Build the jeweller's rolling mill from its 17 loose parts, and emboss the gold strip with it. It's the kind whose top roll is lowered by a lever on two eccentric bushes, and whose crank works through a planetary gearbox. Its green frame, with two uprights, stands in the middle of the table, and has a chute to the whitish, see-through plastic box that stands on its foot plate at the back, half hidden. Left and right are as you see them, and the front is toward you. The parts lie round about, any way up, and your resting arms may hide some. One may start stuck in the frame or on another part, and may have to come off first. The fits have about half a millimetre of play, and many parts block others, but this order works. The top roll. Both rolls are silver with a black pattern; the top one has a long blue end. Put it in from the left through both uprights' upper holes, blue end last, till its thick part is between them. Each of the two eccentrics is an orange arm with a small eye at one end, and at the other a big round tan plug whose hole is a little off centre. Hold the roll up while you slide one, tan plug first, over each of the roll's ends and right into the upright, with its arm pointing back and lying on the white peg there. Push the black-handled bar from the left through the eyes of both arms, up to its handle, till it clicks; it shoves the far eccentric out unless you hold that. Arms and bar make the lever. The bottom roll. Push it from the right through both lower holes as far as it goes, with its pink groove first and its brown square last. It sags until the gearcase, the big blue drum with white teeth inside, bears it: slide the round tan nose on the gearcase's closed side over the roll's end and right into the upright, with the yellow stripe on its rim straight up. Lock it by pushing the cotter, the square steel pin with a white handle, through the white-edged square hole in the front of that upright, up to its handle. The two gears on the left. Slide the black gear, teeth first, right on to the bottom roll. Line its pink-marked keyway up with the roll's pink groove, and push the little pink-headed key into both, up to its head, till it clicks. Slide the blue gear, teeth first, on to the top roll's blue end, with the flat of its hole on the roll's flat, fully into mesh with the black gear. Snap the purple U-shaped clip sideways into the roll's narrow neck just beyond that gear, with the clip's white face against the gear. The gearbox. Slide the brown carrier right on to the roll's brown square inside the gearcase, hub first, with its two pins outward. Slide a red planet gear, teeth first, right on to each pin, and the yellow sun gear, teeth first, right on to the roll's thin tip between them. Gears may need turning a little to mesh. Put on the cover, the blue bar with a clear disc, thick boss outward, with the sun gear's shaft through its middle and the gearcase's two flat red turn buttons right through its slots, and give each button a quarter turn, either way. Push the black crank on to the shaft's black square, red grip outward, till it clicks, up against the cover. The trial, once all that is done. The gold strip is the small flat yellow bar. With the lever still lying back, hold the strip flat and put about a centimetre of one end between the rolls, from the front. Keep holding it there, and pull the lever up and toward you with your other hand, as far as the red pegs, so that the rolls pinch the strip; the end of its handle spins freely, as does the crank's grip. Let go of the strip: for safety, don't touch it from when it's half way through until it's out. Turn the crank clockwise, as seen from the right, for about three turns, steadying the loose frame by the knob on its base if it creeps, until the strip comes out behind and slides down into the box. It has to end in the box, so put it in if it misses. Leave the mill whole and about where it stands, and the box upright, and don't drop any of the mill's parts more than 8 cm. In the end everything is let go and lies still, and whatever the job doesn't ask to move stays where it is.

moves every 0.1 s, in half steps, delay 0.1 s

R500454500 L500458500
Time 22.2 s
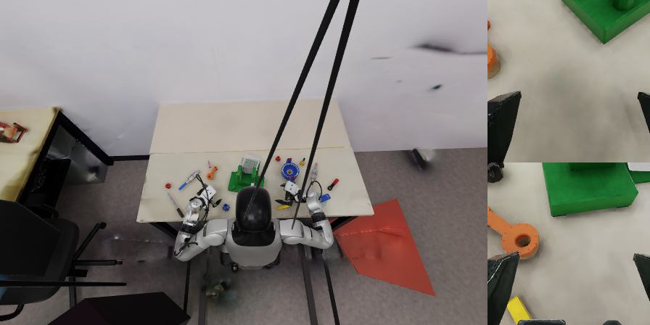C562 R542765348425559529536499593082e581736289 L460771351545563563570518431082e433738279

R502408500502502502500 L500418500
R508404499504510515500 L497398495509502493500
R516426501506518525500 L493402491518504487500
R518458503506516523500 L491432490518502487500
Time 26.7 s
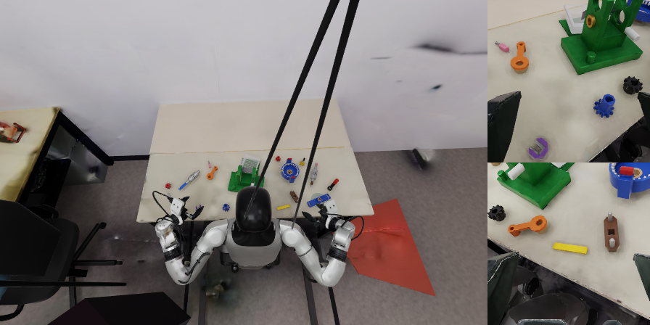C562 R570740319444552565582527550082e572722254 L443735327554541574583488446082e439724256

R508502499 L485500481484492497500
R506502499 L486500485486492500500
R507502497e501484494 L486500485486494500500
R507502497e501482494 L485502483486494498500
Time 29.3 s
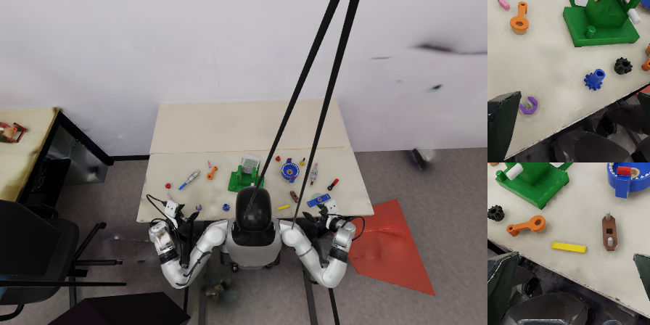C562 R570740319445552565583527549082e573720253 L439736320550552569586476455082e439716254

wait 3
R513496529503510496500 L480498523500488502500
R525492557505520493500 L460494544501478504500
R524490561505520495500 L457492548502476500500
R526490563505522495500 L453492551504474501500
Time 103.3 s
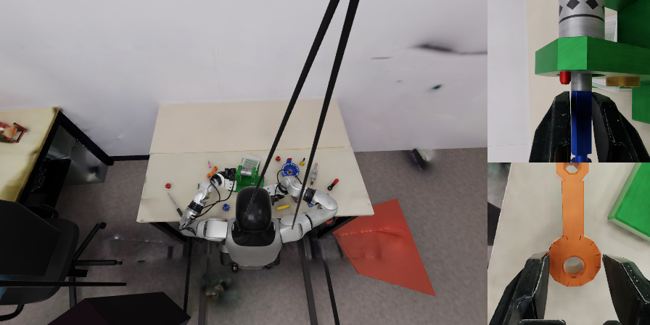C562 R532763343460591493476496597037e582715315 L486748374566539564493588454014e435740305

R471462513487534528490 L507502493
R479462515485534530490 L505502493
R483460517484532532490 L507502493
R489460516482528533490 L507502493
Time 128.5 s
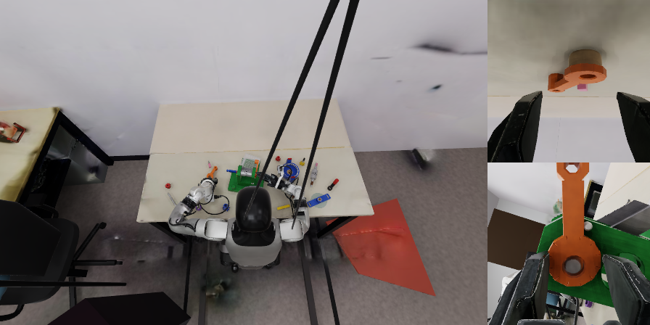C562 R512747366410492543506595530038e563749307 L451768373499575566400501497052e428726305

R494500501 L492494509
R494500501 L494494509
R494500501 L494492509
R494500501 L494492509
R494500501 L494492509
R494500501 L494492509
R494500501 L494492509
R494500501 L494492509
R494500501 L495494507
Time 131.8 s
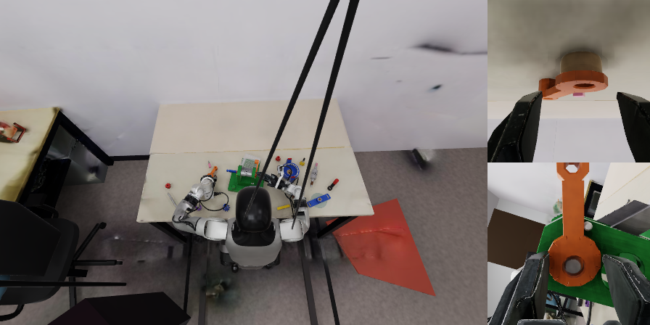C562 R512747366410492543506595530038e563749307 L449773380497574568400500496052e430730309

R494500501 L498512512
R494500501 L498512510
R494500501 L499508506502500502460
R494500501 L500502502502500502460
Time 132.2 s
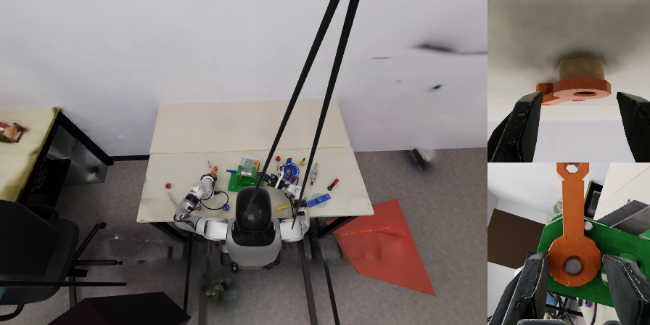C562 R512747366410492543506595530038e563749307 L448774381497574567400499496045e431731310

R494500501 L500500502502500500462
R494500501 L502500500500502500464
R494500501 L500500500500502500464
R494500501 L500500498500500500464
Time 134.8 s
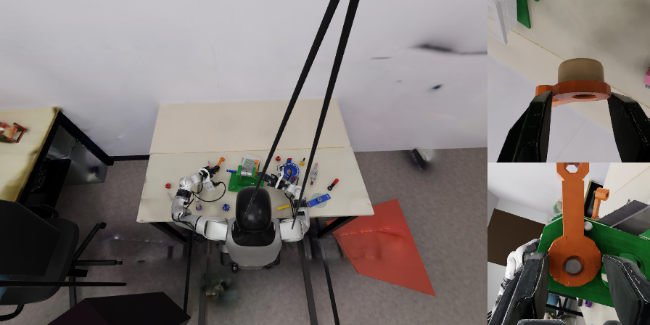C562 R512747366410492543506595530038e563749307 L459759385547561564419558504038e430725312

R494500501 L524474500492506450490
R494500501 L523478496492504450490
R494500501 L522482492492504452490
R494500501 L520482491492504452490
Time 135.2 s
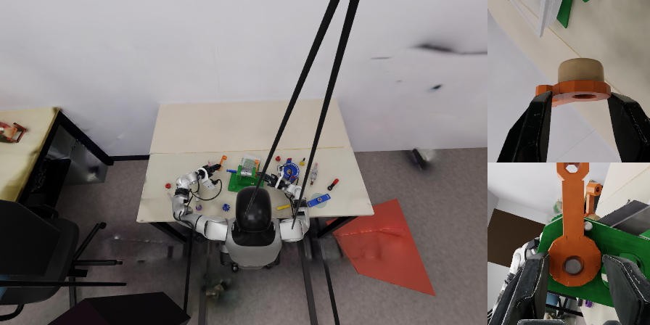C562 R512747366410492543506595530038e563749307 L463756385566547559440580503038e431726315

R494500501 L518482489492504450490
R494500501 L516482487490502450490
R494500501 L515482484490502452490
R494500501 L515482484490502452490
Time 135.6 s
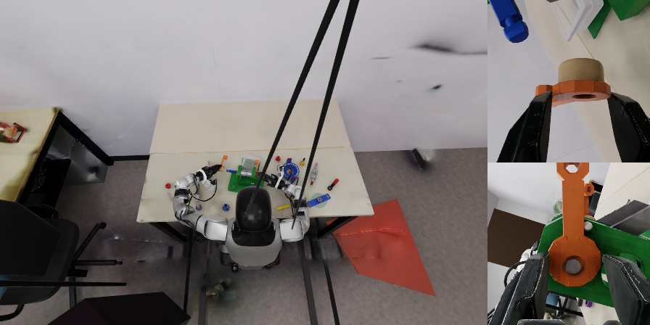C562 R512747366410492543506595530038e563749307 L466753383577531557464593499038e433728315

R494500501 L513482484488502451490
R494500501 L511482484488502451490
R494500501 L509480485486502451490
R494500501 L511476486488502451490
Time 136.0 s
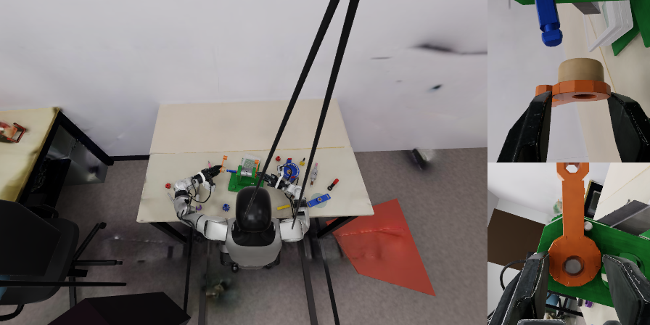C562 R512747366410492543506595530038e563749307 L467752380582516555486599493038e434730316

R494500501 L510480491492502466490
R494500501 L507486495497502481490
R494500501 L504494499499502492490
R494500501 L506494501
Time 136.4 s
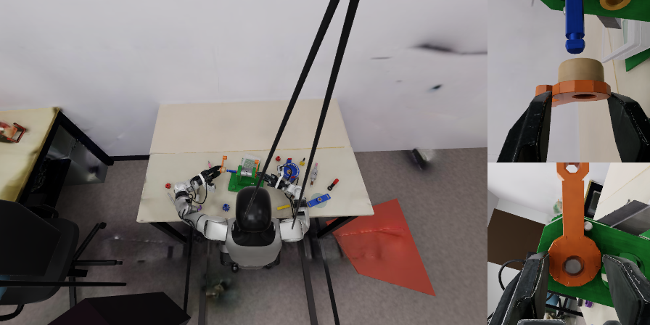C562 R512747366410492543506595530038e563749307 L468749379583504555503599489038e435731317

R494500501 L506498501
R494500501 L506498499
R494500501 L506496499
R494500501 L506496499
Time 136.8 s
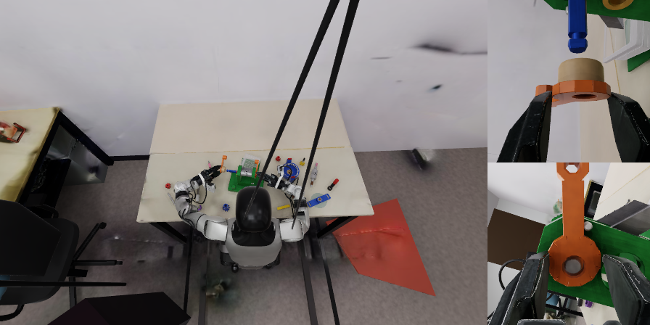C562 R512747366410492543506595530038e563749307 L468750379584504555503599489038e435731317

R494500501 L506496499
R494500501 L506494499
R494500501 L506496499
R494500501 L506496499
R494500501 L506496499
R494500501 L506496499
R494500501 L506496499
R494500501 L506496499
R494500501 L506496499
R494500501 L506496499
R494500501 L504496499
R494500501 L504496501
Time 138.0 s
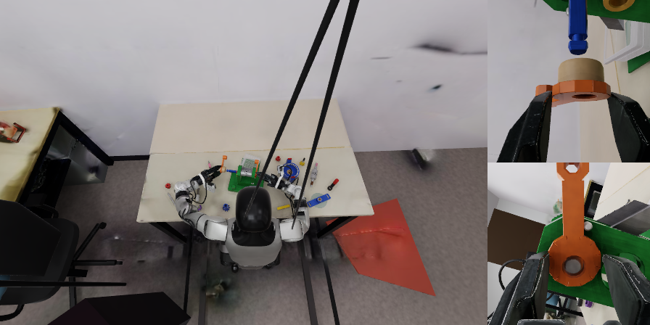C562 R512747366410492543506595530038e563749307 L468749379584503555503599488038e435731317

R494500501 L502498500
R494500501
R494500501
R494500501
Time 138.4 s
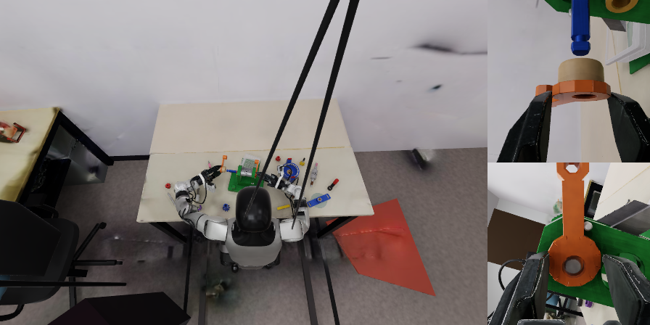C562 R512747366410492543506595530038e563749307 L468749379584503554504599489038e435731317

R494500501
R494500501
R494500501
R494500501 L502498498
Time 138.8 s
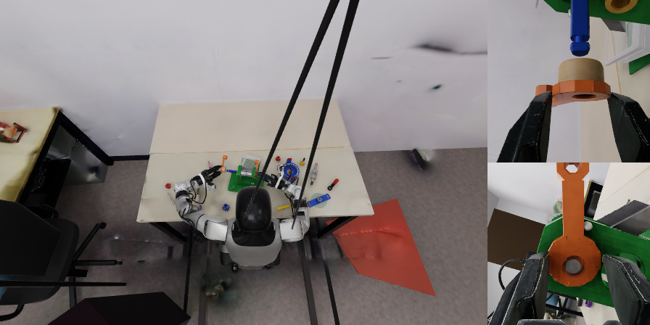C562 R512747366410492543506595530038e563749307 L469749379584503554504599488038e435731318

R494500501 L502496498500502502490
R494500501 L504492499500502502490
R494500501 L500490500
R492500501 L500488500
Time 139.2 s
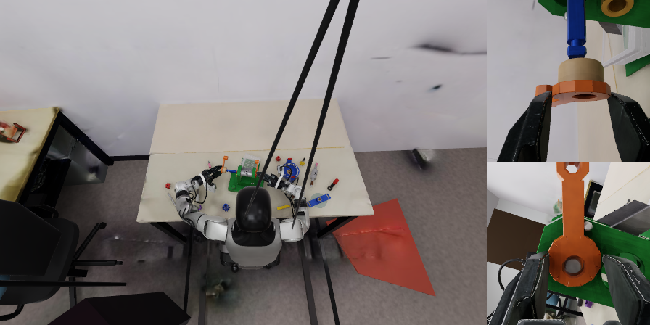C562 R512747366410492543506595530038e563749307 L470749378585504553503599487038e435731318

R492500501 L496492501
R494500501 L498494500
R494500501 L498496500
R494500501 L498494500
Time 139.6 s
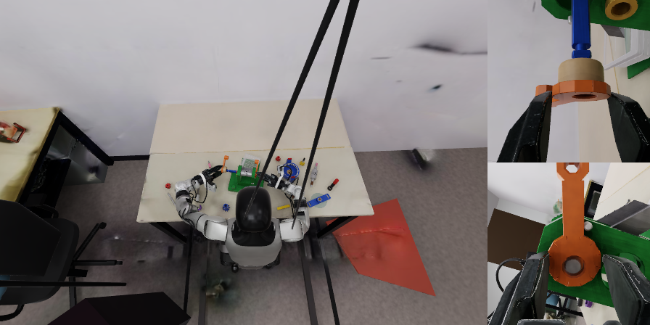C562 R512747366410492543506595530038e563749307 L470749378585505552503599487038e435731317

R494500501 L498494500
R494500501 L500496500
R494500501 L500496500
R494500501 L500494500e492490497
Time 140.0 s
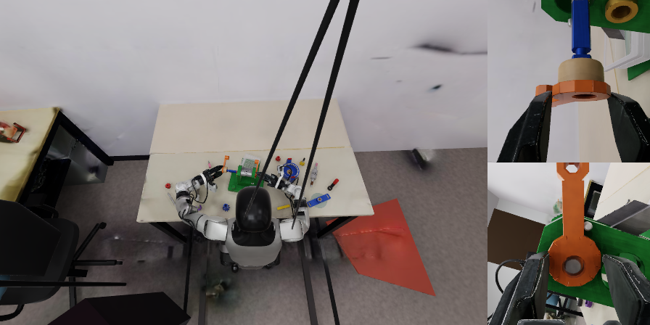C562 R512747366410492543506595530038e563749307 L471749378585504553503599487038e435731317

R494500501 L500496498e492490497
R494500501 L502498498
R494500501 L504494501
R494500501 L502498498
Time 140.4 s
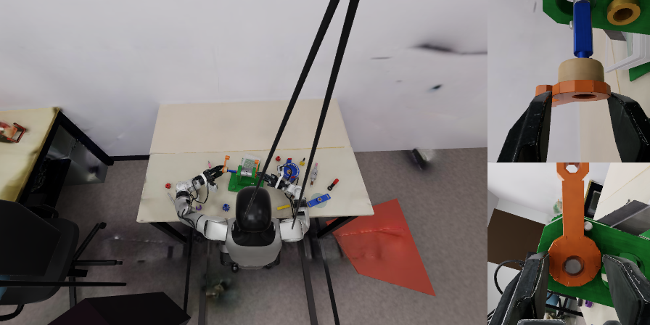C562 R512747366410492543506595530038e563749307 L472748378585504553503599488038e434730316

R494500501 L502498498
R494500501 L504498499
R494500501 L506496499
R494500501 L504496499
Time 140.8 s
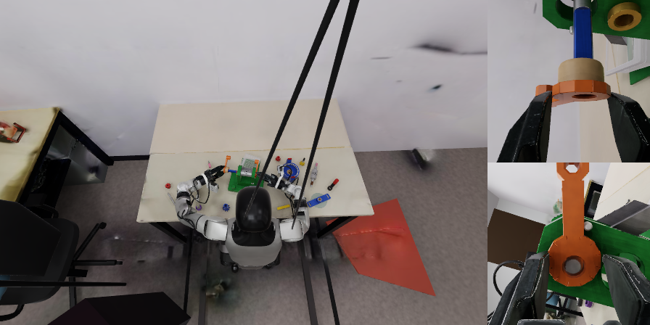C562 R512747366410492543506595530038e563749307 L473748378585504553503599488038e434731315

R494500501 L504496499
R494500501 L502496500500500502490
R494500501 L500496500
R494500501 L500498500
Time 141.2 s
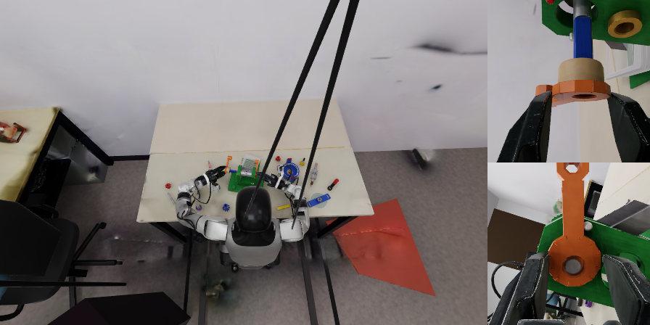C562 R512747366410492543506595530038e563749307 L474748377585504552503599488038e434731314

R494500501 L502498498
R494500501 L504498499
R494500501 L507498497
R494500501 L509496497
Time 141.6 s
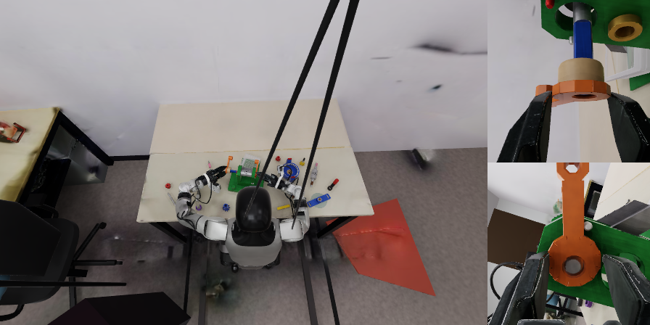C562 R512747366410492543506595530038e563749307 L476748377585505552502599488038e434731314

R494500501 L509496497
R494500501 L509496497502498502490
R492500501 L507494497
R494500501 L507494497
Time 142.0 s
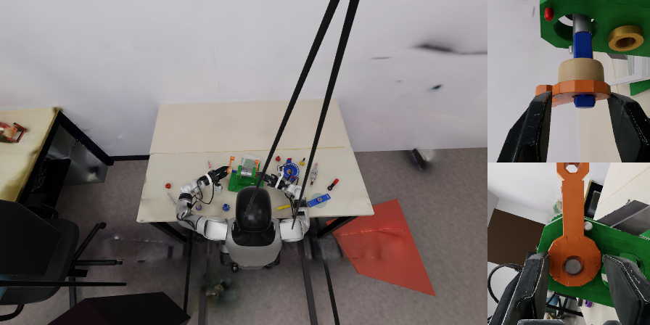C562 R512747366410492543506595530038e563749307 L478748377585505552501599488038e433732312

R494500501 L509494497500496502490
R494500501 L509492497
R494500501 L509492497
R494500501 L509492497502498502490
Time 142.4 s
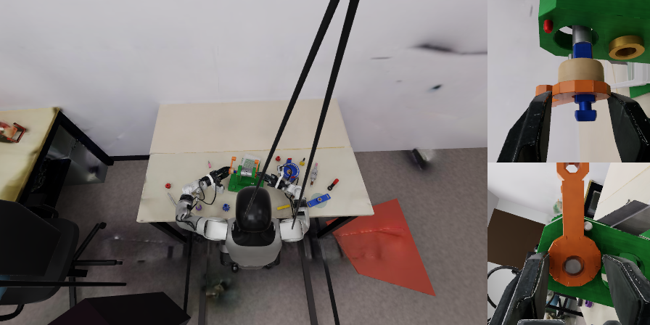C562 R512747366410492543506595530038e563749307 L480748376585507553500599487038e433732311

R494500501 L509492497
R494500501 L511492498
R494500501 L511492496
R494500501 L511492496
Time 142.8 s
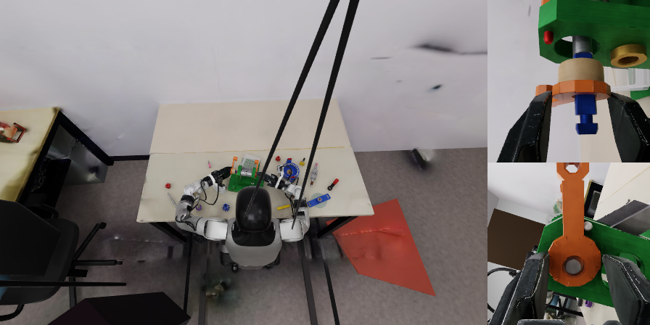C562 R512747366410492543506595530038e563749307 L482748376584508553499599488038e432733310

R494500501 L511492496
R494500501 L511494498
R494500501 L511494498
R494500501 L511494498
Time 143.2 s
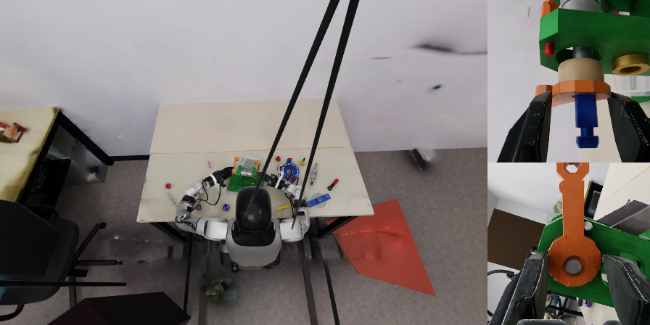C562 R511747366410492543506595530038e563749307 L484747375584508553498599488038e432733309

R494500501 L511494496
R494500501 L511494496
R494500501 L509496497
R494500501 L513496496
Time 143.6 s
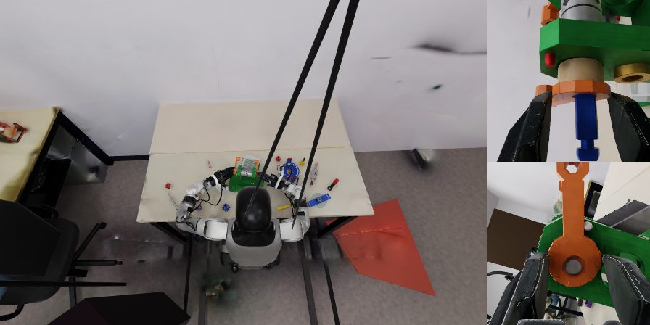C562 R511747366410492543506595530038e563749307 L485747375584508554498599488038e433734309

R492500501 L513496496
R494500501 L513498496
R494500501 L511498496
R494500501 L511498496
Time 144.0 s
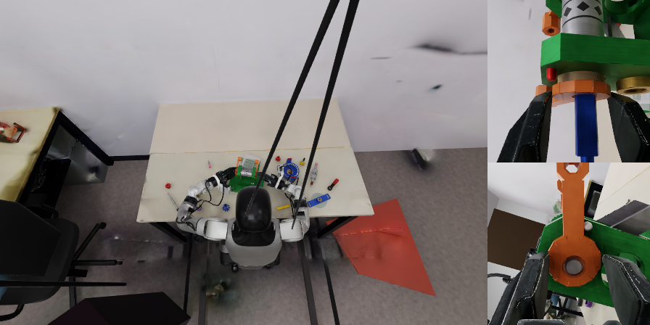C562 R511747366410492543506595530038e563749307 L488747375584507553499599488038e433734309

R494500501 L511498498
R494500501 L509498497496500499490
R494500501 L507498495494502501490
R494500501 L500500500500500500490
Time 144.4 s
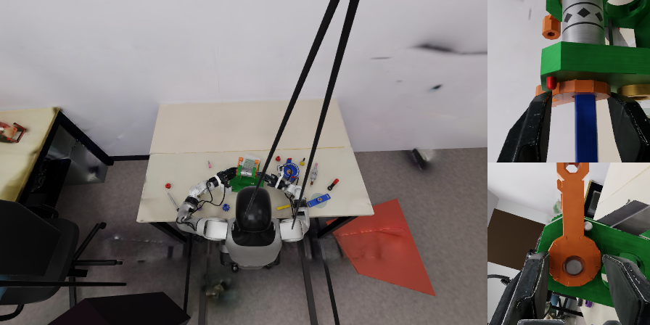C562 R511747366410492543506595530038e563749307 L489747374584508554499599488038e433735309

R494500501 L500500500500500500490
R494500501
R494500501
R494500501
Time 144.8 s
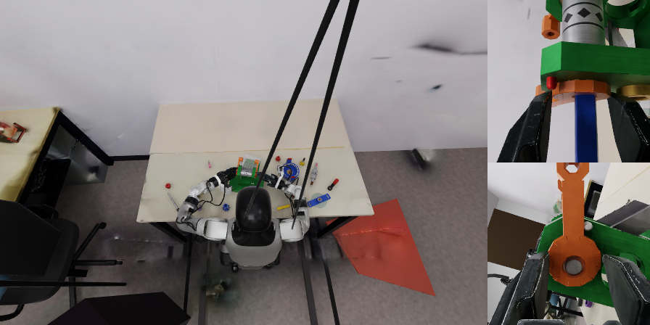C562 R511747366410492543506595530038e563749307 L489747374584508554499599487038e433735309

R494500501 L500498502
R494500501 L497498504500498500490
R494500501 L497498504502498500514
R494500501 L497498504502498500507
R494500501 L498498502502498500505
R494500501
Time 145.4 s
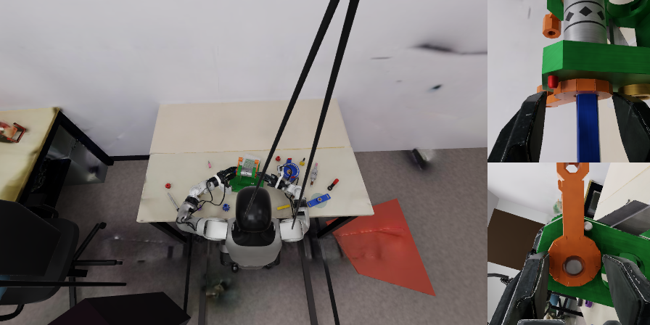C562 R511747366410492543506595530038e563749307 L488747375584508554499599487044e433735309

R492500501
R494500501
R494500501 L487496492
R494500501 L474496483
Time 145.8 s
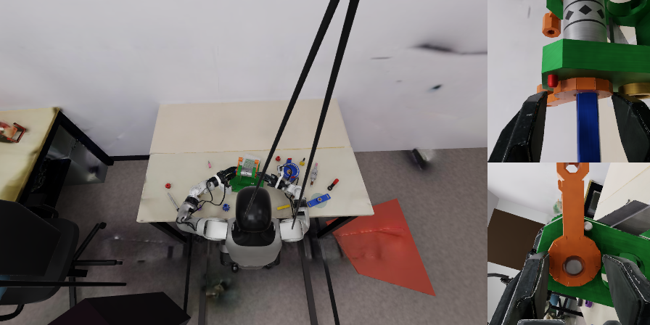C562 R511747366410492543506595530038e563749307 L488747375584508554499599487044e433734308

R494500501 L465494478
R494500501 L465488478
R494500501 L465488478
R494500501 L466488476
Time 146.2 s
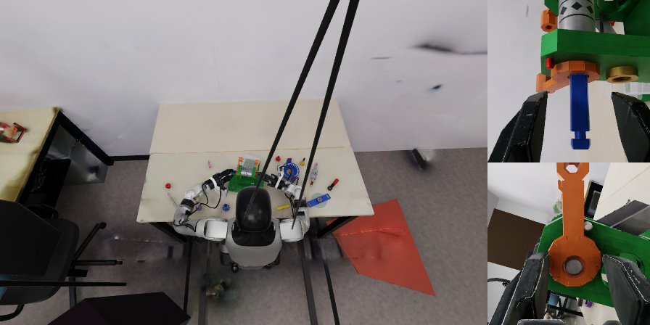C562 R511747366410492543506595530038e563749307 L483747371583509555498599487044e430732305

R494500501 L455478488498488489500
R494500501 L443468502495474481500
R494500501 L437458512494464475500
R494500501 L435454515495460473500
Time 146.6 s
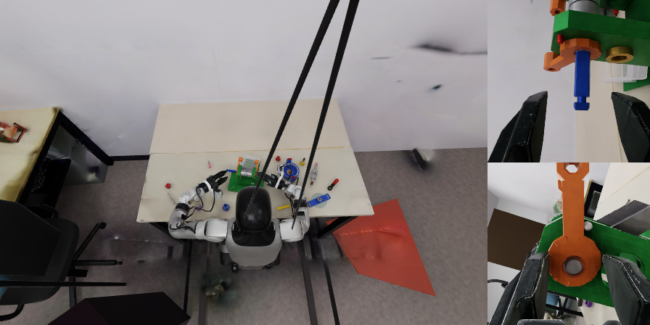C562 R511747366410492543506595530038e563749307 L475745369579506562505599484044e427729299

R494500501 L435454515495460473500
R494500501 L434456517495460473500
R494500501 L434458517493462472486
R494500501 L432458517494462475486
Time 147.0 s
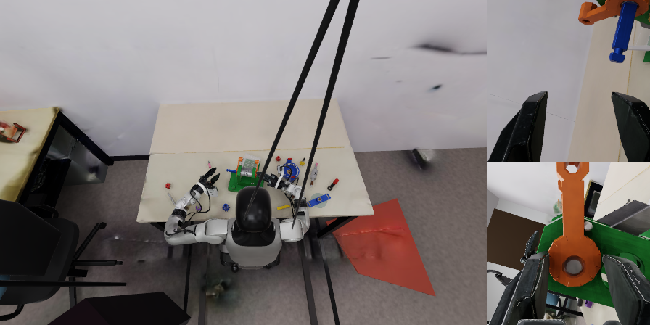C562 R511747366410492543506595530038e563749307 L462739371560498580527595483038e425725291

R494500501 L431462515492462474492
R494500501 L431466513492460474500
R494500501 L429468512492460474500
R494500501 L429470512492462474500
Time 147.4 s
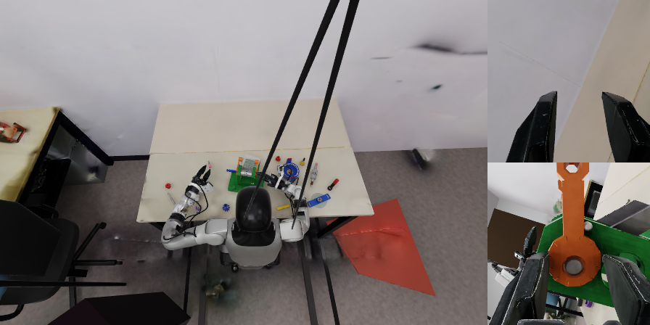C562 R511747366410492543506595530038e563749307 L450734373539495592545588486031e425722286

R494500501 L427472512492462474500
R494500501 L427476510490462474500
R494500501 L427480510488462474500
R492500501 L425482510488462474500e502502490
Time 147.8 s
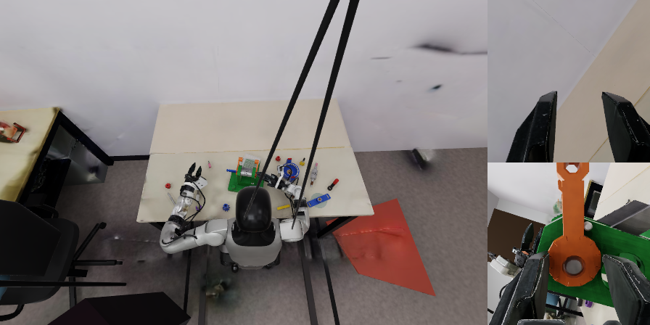C562 R511747366410492543506595530038e563749307 L440730374519496598559580492031e425721284

R494500501 L424486507488462474500e501506494
R494500501 L422492505488464474500
R494500501 L422498507486464473500
R494500501 L420502507486464473500
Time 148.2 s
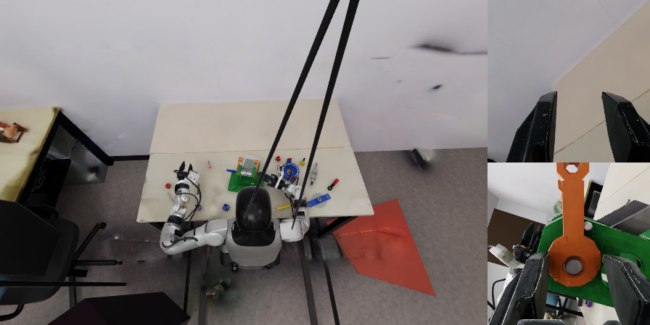C562 R511747366410492543506595530038e563749307 L426728376495503600574568502031e425721283

R494500501 L414510504484464473500
R494500501 L412514503484466473500
R494500501 L413520501485466471500
R494500501 L413528497483466471500
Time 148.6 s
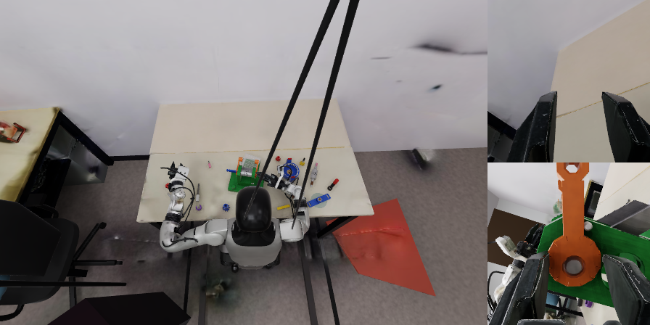C562 R511747366410492543506595530038e562749307 L414731377479513597582556511031e424721285

R494500501 L418532492483466471500
R494500501 L421536489483468471500
R494500501 L428540480481468470500
R494500501 L434542472481468470500
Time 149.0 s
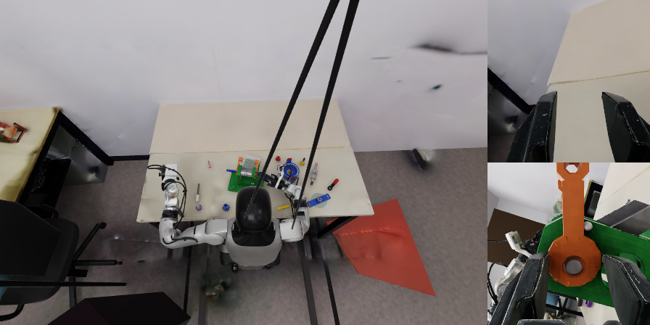C562 R511747366410492543506595530038e562749307 L400737375463529588589539524031e424721289

R494500501 L448546459481468470500
R494500501 L456544450485468471500
R494500501 L476544439486472473500
R494500501 L487550431484472475500
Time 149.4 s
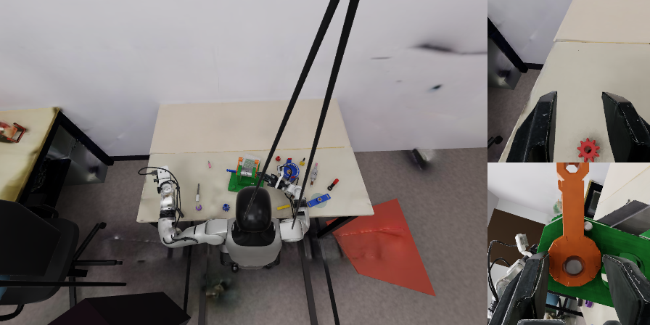C562 R511747366410492543506595530038e562749307 L394746367456546577590525537031e424722288

R494500501 L500536439489480482500
R494500501 L512528443489484482500
R494500501 L517532438487484482500
R494500501 L521534437485484481500
